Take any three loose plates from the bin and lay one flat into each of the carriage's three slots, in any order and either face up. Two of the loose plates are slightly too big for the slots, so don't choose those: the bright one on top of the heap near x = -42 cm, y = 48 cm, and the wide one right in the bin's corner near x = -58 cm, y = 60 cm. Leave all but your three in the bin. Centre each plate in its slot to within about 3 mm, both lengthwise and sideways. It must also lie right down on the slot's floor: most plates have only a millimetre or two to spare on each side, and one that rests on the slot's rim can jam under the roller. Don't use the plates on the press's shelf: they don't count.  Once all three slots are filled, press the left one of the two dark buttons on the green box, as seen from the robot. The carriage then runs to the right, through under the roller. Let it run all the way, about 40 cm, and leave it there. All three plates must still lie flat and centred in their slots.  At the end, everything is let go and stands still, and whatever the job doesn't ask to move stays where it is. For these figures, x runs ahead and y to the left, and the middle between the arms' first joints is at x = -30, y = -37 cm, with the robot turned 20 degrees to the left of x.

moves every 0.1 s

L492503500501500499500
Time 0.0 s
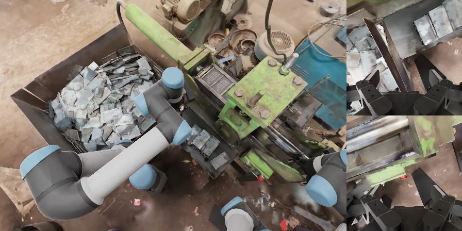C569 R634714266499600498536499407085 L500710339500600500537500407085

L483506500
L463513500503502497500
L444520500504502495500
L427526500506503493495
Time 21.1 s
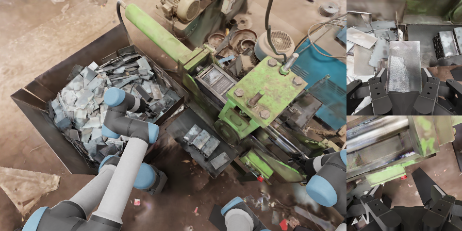C569 R634714266499600498536499407085 L475725347539590518564487424059

L612479536493496492490
L612480536493496492490
L612480536493496492490
L613480536493495493490
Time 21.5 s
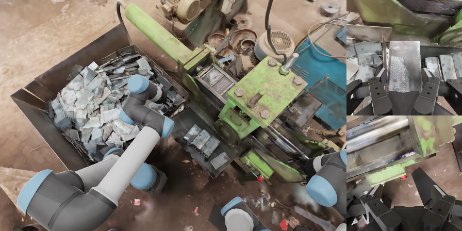C569 R634714266499600498536499407085 L501721356544589513565478427059

L613480536492495493490
L612481536492495493490
L613482535492495492490
L613484534492495492490
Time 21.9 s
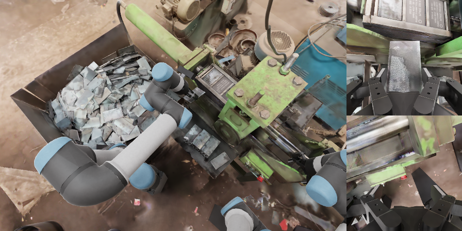C569 R634714266499600498536499407085 L528716364549587509567470432059

L615489529494496493490
L616493525495497494490
L613501518496498495490
L610507513497498496490
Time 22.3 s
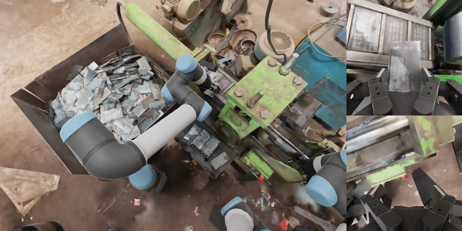C569 R634714266499600498536499407085 L555715370553585506567463436059

L593513508498499497490
L578518506
L558519504
L542518503
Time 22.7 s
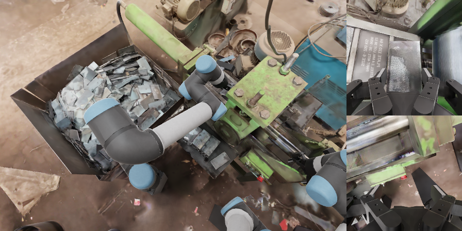C569 R634714266499600498536499407085 L574719372554584505567461437059

L527513502
L516508501
L509503501
L505500501
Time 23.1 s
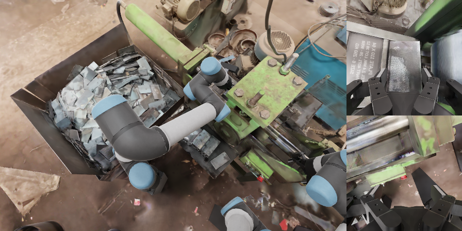C569 R634714266499600498536499407085 L579722372554584505567461437059

L503499501
L503498501
L502498501
L502499501
hold
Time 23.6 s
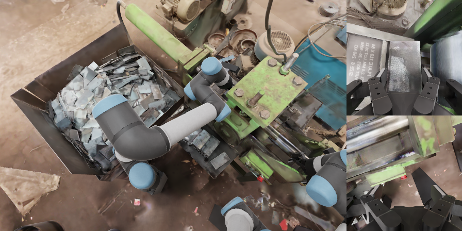C569 R634714266499600498536499407085 L580722372555584506567461437059

hold
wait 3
L499504498501500500490
L498507496503499499490
L498510496
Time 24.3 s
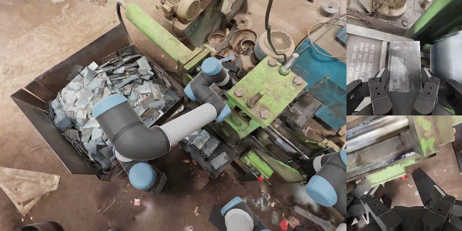C569 R634714266499600498536499407085 L580722372555583507567461437059

L499512497
L499511498
L499510499
L499509499
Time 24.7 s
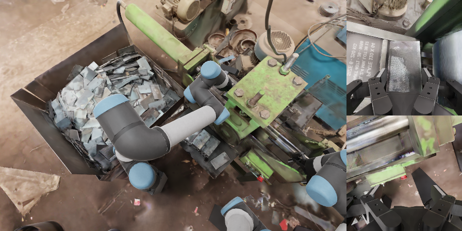C569 R634714266499600498536499407085 L580724372556583508567462436059

L499508500
L498506501
L498505503
L498504503
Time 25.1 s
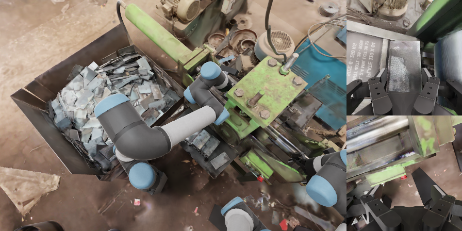C569 R634714266499600498536499407085 L580726372556583509567462436059

L499503504
L499502504
L499501503
L499501502
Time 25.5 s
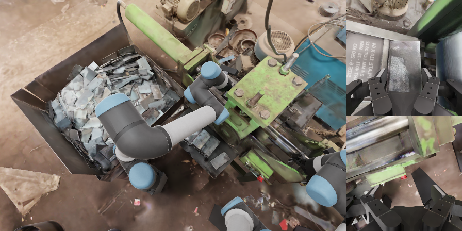C569 R634714266499600498536499407085 L580726373555583508567462436059

L498501502
L498500501
hold
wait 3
L499500500500500500514
